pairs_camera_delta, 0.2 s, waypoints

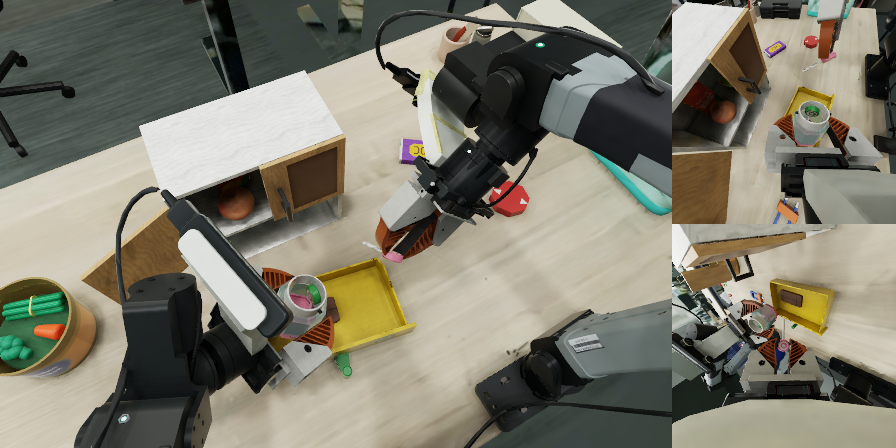R 76 30 518, -59 68 44, 72 19 67, 25. L -46 108 542, 56 -22 80, 67 69 -27, 63. Camera 659, 0 -46 -89

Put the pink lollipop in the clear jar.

R: position x=-60 y=-10 z=-62 rotation rx=-38.2 ry=+25.2 rz=+20.2 grip=-14 | L: position x=+0 y=+0 z=-1 rotation rx=+0.3 ry=+0.3 rz=+0.1 grip=-16
